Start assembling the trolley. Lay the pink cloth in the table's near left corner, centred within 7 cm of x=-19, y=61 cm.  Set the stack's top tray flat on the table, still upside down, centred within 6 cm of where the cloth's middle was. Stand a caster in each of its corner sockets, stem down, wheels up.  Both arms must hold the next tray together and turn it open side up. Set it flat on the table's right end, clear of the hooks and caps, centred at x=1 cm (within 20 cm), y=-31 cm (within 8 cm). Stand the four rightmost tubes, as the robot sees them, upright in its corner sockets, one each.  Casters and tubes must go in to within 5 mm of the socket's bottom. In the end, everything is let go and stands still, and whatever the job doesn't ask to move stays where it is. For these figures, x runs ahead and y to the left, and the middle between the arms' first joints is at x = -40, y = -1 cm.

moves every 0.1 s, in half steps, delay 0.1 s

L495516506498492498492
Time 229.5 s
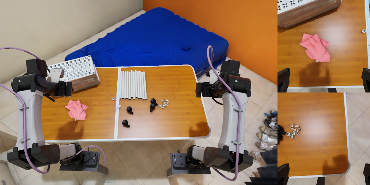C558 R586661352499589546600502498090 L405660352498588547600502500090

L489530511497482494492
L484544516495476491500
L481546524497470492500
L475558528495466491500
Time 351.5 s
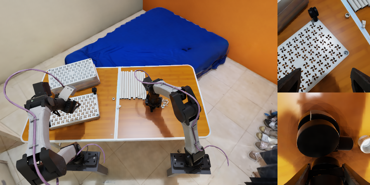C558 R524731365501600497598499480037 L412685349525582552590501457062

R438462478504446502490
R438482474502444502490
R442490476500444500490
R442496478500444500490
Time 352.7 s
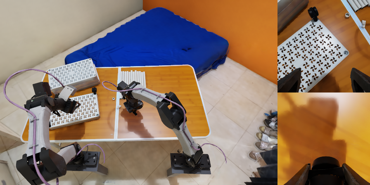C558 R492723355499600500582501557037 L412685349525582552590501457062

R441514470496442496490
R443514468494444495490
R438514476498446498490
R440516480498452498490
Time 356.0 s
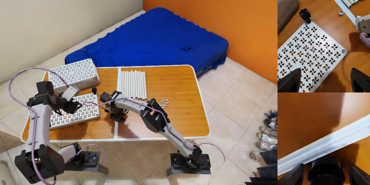C558 R471735348501600500543500590054 L416687350530583548582503443062

R500442500 L570550501501558494500
R508418503 L564542503505554492500
R520404502502502502500 L558536502507550493500
R530396501502504502500 L552534499507544493500
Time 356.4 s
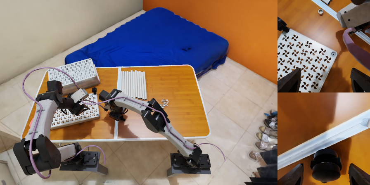C558 R471730348501600499543500590054 L424694350542583536565500424062

R549394509505510509500 L554534500507544491500
R567398517509514515500 L557534498505544490500
R576416522511516515500 L553534497505542488500
R571436529511518515500 L549530495505538488500
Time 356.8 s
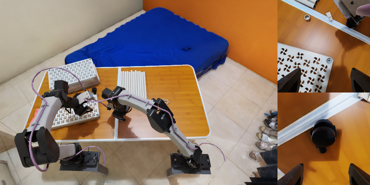C558 R480720345503600499545500589054 L431699351549582528549500413062

R559452528509518513500 L547528495505534488500
R560460518507516511500 L547526493503534488500
R563458514507516511500 L547528491503534488500
R571452513507518511500 L547530491501534488500
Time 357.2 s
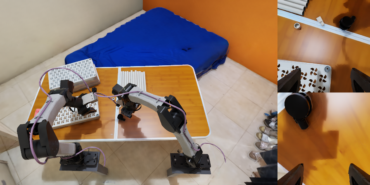C558 R490717347501600499551500586054 L435702352554581522536501407062

R575448516509520511500 L549530491503536486500
R579448516509522511500 L551530489501536486500
R561456514507518509500 L543522490503530486500
R561460512507520509500 L545520491503530486500
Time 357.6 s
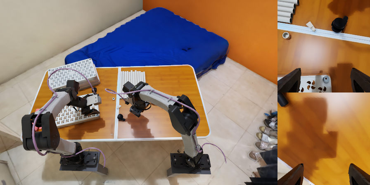C558 R505713348500600500559500580054 L441708352559580512520500402062

R567462511507522509500 L545520493504532484500
R584462507505524507500 L551524491502534484500
R565460511507520507500 L543516492504528484500
R563460511507522509500 L544514499506528484500
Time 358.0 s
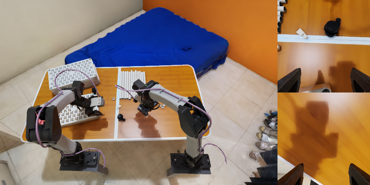C558 R516711348500600500567500574054 L446712351563578503506500400062

R570464507507524507500 L548516505508528483500
R584464503505528507500 L554524506506530483500
R568464507505524507500 L544518503504524484500
R568464505508526505500 L549524491501520486500
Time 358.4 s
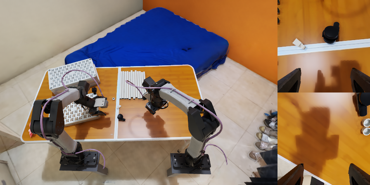C558 R528708349499600502575500566054 L451716352566575497493502400062

R572468501506526505500 L558534484497518488500
R587468497504530504500 L569548473491518487500
R568468501504526504500 L555542471489512489500
R568468499506528503500 L533526475489504491500
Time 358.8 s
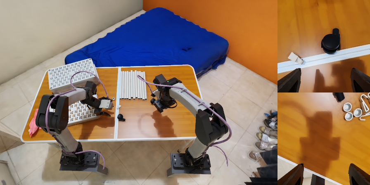C558 R540705350498600503583500556054 L459721352567574492483504402062

R569472497504528502500 L516508482493500491500
R575472494504530502500 L512504483493500491500
R565472497504528502500 L512504479491500491500
R553474495506524503500 L510504477489500491500
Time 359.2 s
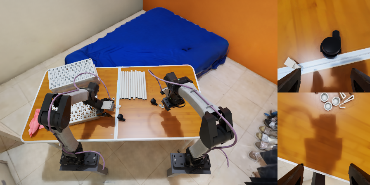C558 R550702351498600504590500544054 L461723352567574491482505402062

R543478496506520503500 L508504479491500493500
R541478496506520503500 L508502485492500495500
R538478498506518503500 L505502490
R533480495506516503500 L502500496
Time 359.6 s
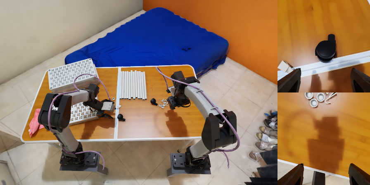C558 R556701351498600505593500537054 L462724350569571489482502402062

R527480495504514502500
R525482494504514502500
R522482496504512502500
R522480496506512503500
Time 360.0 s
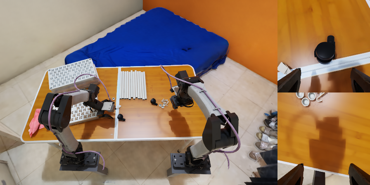C558 R560700352498600506595500531054 L462724350570570488482501402062

R518480498506512503500
R515480495506510503500
R509482495506508503500
R506482497506506503500
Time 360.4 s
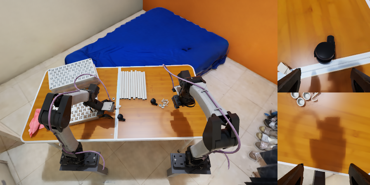C558 R562700352499600506596500528054 L462724350570570488482501402062

R504482496506506503500
R504482496506506503500
R504484496506506503500
R502492496
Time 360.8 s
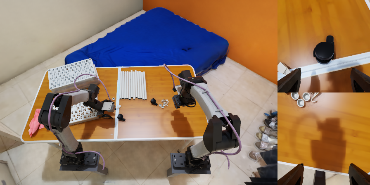C558 R563698351498600508596500527054 L462724349570570488482501402062

R502498498
hold
hold
hold
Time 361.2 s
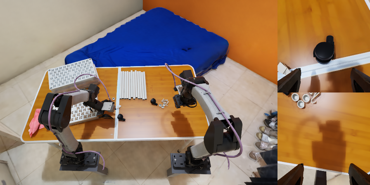C558 R563697351497600509597500526054 L462724349570570488482500402062

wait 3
L510508505502504500500
L521514508504506500500
L531524509506506501500
L535526512508502499500
L525520515508498499500
L519522508
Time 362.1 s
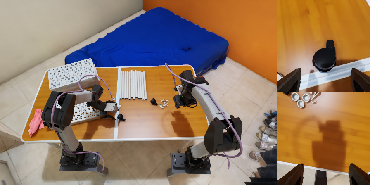C558 R563697351497600509597500525054 L466726349570570486479501402062

L518522502
L518524498
L516520500
L512518499500500502500
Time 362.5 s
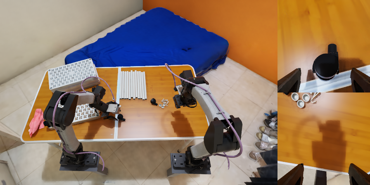C558 R563697351497600509597500525054 L469729349570570486479502402062

L510518497
L511518493
L511518493500500502500
L507516493
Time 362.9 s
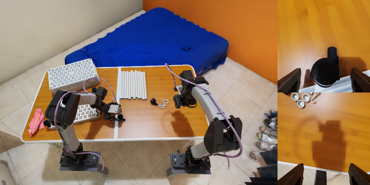C558 R563697351497600509597500525054 L471731348570570485479501402062

L502514496
L500510498
L500510500
L500510498
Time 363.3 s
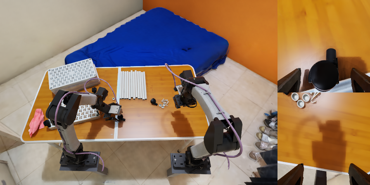C558 R563697351497600509597500525054 L472731348570570485479500402062

L500510498
L500508498
L500504500
hold
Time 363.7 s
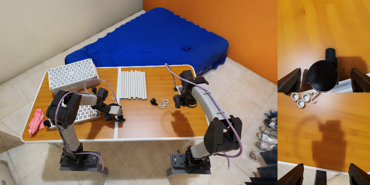C558 R563697351498600509597500525054 L472732347569571485479500402062

hold
hold
hold
L500500500500500500460
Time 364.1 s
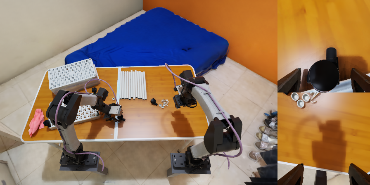C558 R563697351498600509597500525054 L472733348569571486479501402062

L500500500500500500460
L500500500500500500460
L500500500500500500464
L500500500500500500464
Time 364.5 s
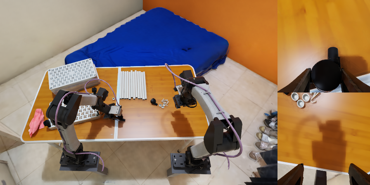C558 R563697351498600509597500525054 L472733348569571486479501402036

L500500500500500500464
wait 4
L485460488493500509490
L470422477488498519490
L461418484493498525490
L458426498503496526490
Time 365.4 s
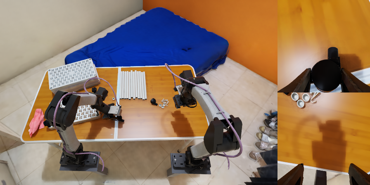C558 R563697351498600509597500525054 L470729346566574484479497402036

L454456501503496530490
L450474501503494532490
L439472508506494539490
L428464517512494543490
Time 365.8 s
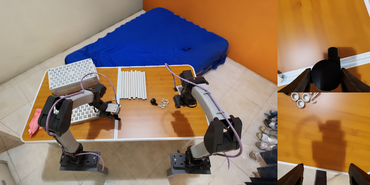C558 R563697351498600509597500525054 L464723345555582485481495402036

L420458520513494550490
L414460517513494552490
L410462513513494554490
L406464511512494556490
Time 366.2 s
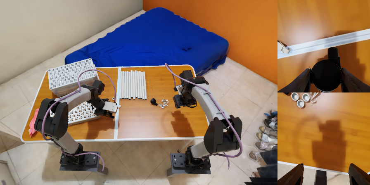C558 R563697351498600509597500525054 L455720348535593491483497401036

L406462512512494556490
L406460512512496556490
L429464511510496541490
L436464514512496537490
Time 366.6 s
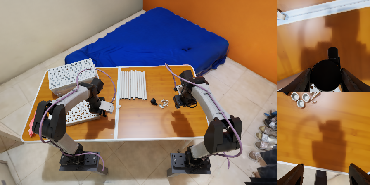C558 R563697351498600509597500525054 L443717349510599495485497401036

L442462518515496534490
L446462521517498532490
L456472518513498526490
L467484511510498519490
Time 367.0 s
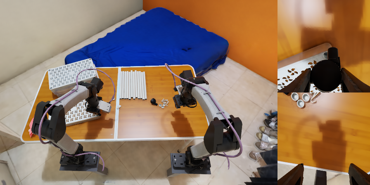C558 R563697351498600509597500525054 L436716351494600499486498401036

L475492507507498513490
L481498504507498509490
L482504502505498509490
L484506500505498509490
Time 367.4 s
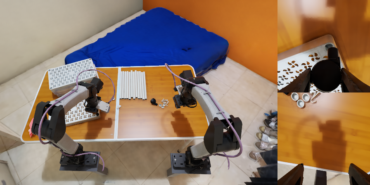C558 R563697351498600509597500525054 L434716351489599501486499401036

L485506505505498507490
L487502505506498505490
L491498505
L491494505
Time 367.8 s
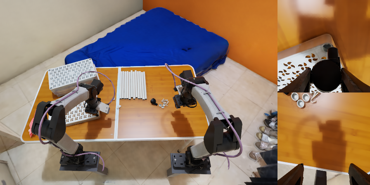C558 R563697351498600509597500525054 L432718351487599501486499401036

L493492505
L491492505
L492492503
L494494503
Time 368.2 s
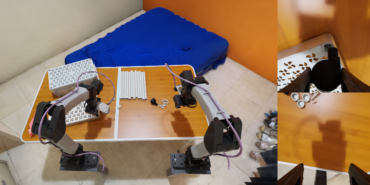C558 R563697351498600509597500525054 L432718351486599502486500401036

L498494504
L498494502
L500494502
L500494502
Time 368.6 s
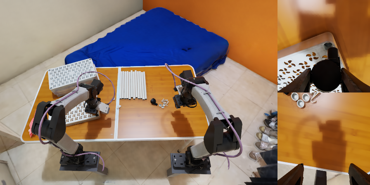C558 R563697351498600509597500525054 L432718351485599502486500401036

L500494502
hold
hold
hold
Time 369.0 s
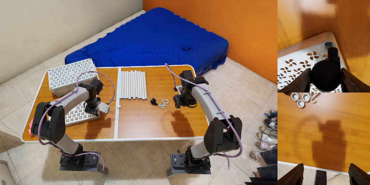C558 R563697351498600509597500525054 L432718351485599503486501401036

hold
L500502504500500504490
L499506508499500508490
L499510508499500508490
L501514508
L502516504
L504514504
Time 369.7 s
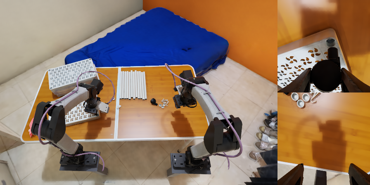C558 R563697351498600509597500525054 L431718352483598503488501401036

L506512505
L506512505
L506512505
L506510505
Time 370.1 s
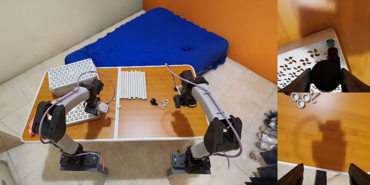C558 R563697351498600509597500525054 L431718352482598503488501401036

L506504505
L504500504
hold
hold
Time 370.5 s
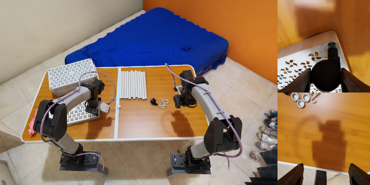C558 R563697351498600509597500525054 L431719352482598503487500401036

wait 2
L502502498
L504506498
L502504498
L502504498
hold
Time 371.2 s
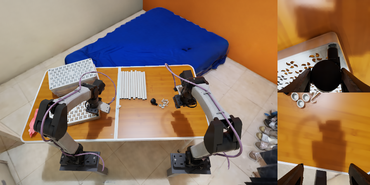C558 R563697351498600509597500525054 L432720353482598503487500401036

hold
L498502496
L498502496
L498502496
L498502496
L498502496
L498502496
L498502496
L498502496
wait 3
